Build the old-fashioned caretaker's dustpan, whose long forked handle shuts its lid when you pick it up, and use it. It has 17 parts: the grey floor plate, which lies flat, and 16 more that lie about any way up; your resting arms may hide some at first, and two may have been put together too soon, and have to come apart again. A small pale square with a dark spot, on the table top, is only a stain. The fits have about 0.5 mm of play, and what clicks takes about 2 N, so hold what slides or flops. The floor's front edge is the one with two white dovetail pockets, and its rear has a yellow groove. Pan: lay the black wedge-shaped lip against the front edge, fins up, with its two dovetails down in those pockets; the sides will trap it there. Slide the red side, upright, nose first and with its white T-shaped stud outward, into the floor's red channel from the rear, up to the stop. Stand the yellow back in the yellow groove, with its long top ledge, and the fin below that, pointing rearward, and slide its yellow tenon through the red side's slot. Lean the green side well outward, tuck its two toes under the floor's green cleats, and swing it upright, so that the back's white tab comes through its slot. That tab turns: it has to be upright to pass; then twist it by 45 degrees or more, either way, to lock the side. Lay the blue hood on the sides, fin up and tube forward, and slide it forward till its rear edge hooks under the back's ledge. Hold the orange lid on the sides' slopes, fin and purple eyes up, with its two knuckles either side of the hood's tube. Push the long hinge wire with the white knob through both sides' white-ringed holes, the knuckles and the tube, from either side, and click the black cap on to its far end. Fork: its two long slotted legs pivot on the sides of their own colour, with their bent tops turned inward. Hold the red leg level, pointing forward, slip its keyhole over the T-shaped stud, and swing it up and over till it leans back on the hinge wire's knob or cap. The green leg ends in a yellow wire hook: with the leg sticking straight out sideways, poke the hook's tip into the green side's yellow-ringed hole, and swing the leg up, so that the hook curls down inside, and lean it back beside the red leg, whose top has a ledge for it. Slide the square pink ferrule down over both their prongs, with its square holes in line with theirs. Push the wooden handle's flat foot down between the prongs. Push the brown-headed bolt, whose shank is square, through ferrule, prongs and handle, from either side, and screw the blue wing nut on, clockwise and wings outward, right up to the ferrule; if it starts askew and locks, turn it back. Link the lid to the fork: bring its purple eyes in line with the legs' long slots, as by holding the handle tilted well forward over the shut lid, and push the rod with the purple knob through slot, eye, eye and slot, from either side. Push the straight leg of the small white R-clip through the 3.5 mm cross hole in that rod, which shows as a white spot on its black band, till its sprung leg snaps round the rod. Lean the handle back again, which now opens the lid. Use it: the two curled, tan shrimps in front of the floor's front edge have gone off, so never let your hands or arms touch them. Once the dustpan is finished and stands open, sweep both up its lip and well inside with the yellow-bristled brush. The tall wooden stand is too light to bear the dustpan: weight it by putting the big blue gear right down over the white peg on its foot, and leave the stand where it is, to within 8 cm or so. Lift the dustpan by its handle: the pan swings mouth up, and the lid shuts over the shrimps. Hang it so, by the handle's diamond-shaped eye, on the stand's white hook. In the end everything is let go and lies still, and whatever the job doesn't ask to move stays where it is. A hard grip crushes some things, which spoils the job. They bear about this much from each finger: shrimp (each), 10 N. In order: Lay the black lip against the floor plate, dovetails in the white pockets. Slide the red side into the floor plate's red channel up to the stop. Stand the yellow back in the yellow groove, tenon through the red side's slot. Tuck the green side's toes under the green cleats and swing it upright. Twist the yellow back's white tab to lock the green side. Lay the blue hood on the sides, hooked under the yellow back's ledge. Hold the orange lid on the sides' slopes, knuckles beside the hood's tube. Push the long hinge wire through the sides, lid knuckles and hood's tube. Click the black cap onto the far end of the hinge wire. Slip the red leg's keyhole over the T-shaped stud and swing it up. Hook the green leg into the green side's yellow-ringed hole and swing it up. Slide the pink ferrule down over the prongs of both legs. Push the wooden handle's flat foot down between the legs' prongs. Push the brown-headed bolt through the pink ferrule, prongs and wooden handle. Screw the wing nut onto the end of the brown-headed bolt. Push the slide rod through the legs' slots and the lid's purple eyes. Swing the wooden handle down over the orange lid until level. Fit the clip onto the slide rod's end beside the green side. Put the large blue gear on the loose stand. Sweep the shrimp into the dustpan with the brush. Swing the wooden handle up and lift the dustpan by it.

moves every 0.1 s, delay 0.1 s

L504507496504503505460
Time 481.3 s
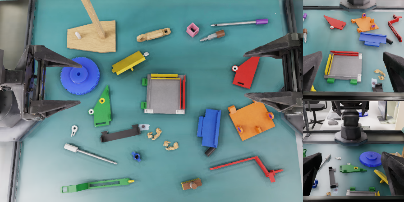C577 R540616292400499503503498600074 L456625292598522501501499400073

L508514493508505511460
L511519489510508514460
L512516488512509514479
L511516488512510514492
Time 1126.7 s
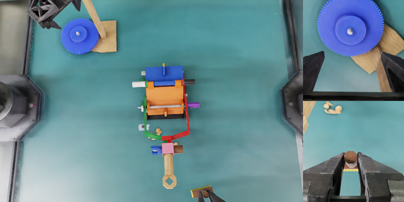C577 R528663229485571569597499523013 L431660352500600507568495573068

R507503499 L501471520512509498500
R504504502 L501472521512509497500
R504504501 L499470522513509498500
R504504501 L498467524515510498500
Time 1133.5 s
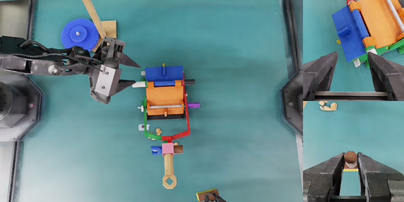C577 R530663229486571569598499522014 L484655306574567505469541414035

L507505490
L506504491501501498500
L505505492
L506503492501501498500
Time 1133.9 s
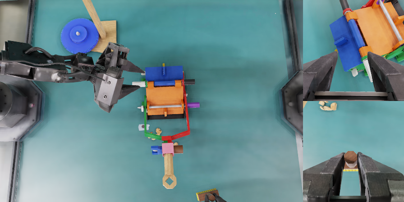C577 R530663229486571569598499522014 L486656303576565505468544416035

L506504493501501498500
L505503495
L503503496
L502503498
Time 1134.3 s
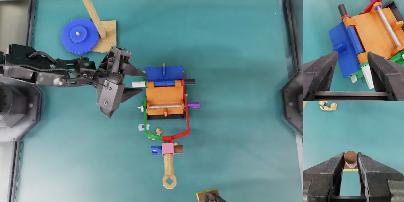C577 R530663229486571569598499522014 L488656301578563504467546418035

L502502499
L501502499
L501502499
L501502499
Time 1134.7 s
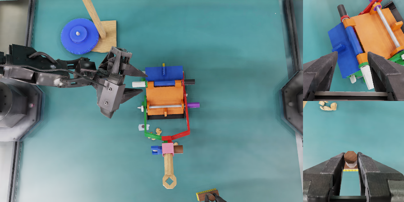C577 R530663229486571569598499522014 L488656301578563504467546417035

L501502499
hold
hold
L508500487503502495500
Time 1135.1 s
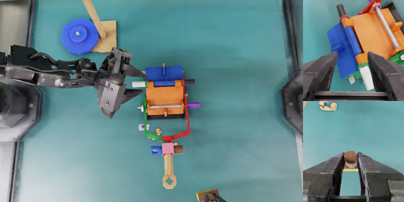C577 R530663229486571569598499522014 L488657301577563504468545417035

L516498474506505491500
L515498474506505492500
L512499472506505491500
L514499471507504489500
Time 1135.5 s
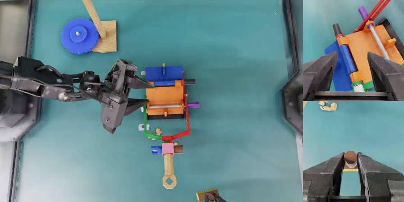C577 R530663229486571569598499522014 L493656293583556504468553422035

L513498469507505489500
L509498464508506489500
L508496464509505488500
L506497468508504489500
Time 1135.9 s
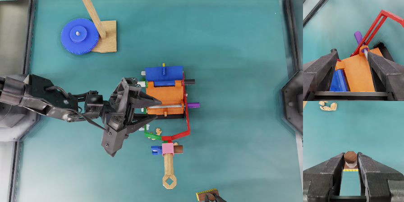C577 R530663229486571569598499522014 L497655281590543503471565429035

L502497466508504488500
L501495464509504487500
L500494470508504488500
L497493469509503487500
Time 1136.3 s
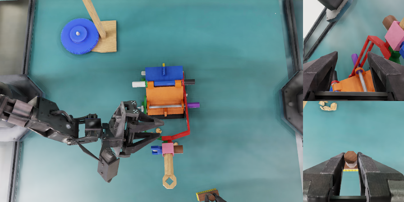C577 R530663229486571569598499522014 L498655266596528501478577440035

L496491469511503485500
L494490466512503482500
L492489465512503481500
L494501478508501486500
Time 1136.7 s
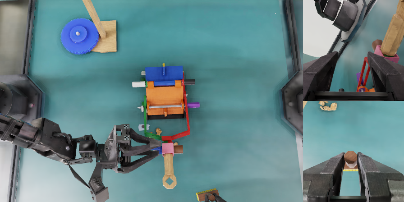C577 R530663229486571569598499522014 L496653256599512500489587451035

L497512488504500492500
L499518497502500496500
L500509500500500497500
L500508501
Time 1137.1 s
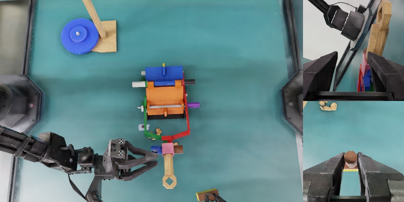C577 R530663229486571569598499522014 L495658251600503500497590458035

L500508501
L500508501
L500507501
L501506501
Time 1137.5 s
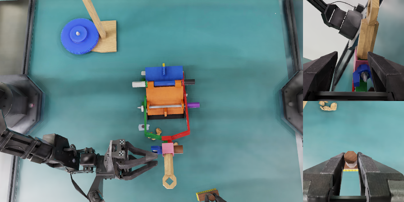C577 R530663229486571569598499522014 L495662251600502500498591458035

L501505501
L500505501
L500505501
hold
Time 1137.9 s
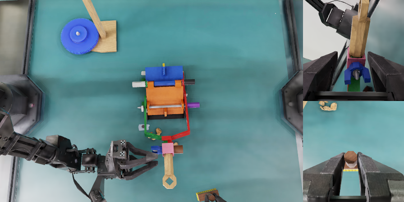C577 R530663229486571569598499522014 L495665251600502500498591458035

hold
L500497501
L501497500
L501497501
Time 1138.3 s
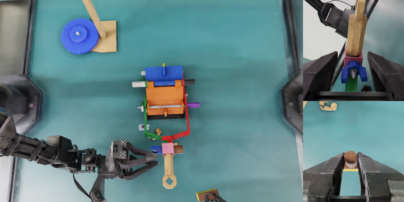C577 R530663229486571569598499522014 L495665251600502500498590457035

L500497501
L500497500
L500498500
L500498501
L500498500
L500498500
L500498501
hold
